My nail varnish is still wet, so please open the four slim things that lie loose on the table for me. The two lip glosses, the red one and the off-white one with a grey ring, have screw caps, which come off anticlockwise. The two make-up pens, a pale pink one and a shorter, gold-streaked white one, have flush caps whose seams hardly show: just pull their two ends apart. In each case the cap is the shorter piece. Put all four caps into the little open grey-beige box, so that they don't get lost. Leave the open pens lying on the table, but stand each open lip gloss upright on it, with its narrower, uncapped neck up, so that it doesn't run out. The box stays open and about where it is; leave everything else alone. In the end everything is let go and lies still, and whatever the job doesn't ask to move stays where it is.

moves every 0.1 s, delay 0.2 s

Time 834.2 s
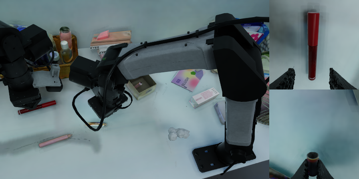C554 R498644325496600507576499565012 L441634325496600499542501409044

R502495499
R502489499
R507473505500498499490
R512457510501496500490
R526446522501491499490
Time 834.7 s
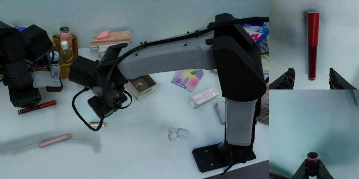C554 R497643326495600507575499566012 L441634325496600499542501409044

R538439531501488499490
R542444533501487500490
R541454531501486501490
R540467525500485500490
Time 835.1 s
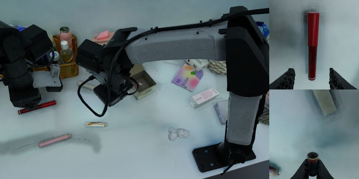C554 R504634336496600507571498570012 L441634325496600499542501409044

R532477512499488499490
R533484509498488499490
R532487507498489499490
R531486507498490500490
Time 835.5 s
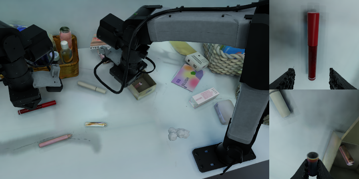C554 R513629347496600509564496577012 L441634325496600499542501409044

R527484508499492501490
R522484504499492502490
R516484498499493502490
R514485496498494503490
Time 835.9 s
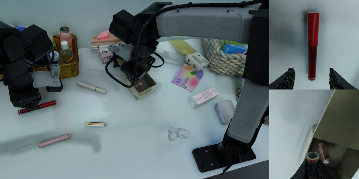C554 R520630352498600508559495581012 L441634325496600499542501409044

R512486496498495503490
R512486496499496503490
R511486496499497504490
R510486496499497504490
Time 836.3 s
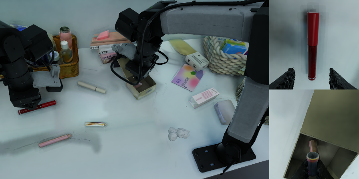C554 R523630355499600507555495583012 L441634325496600499542501409044

R509486497499497505490
R506485497500498505490
R504484494500498505490
R501483493500498505490
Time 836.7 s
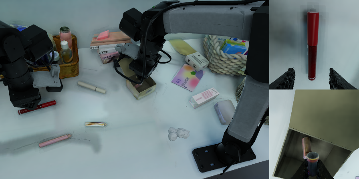C554 R526631356499600506553495584012 L441634325496600499542501409044

R501483492500499505490
R501483492500499505490
R501483492500500505490
R500484493500500505490
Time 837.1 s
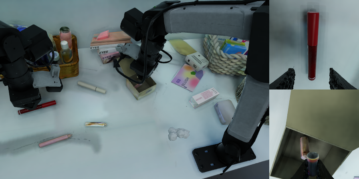C554 R526631356499600506552496585012 L441634325496600499542501409044

R501489495500500503490
R502496496
R503501496
R503502497
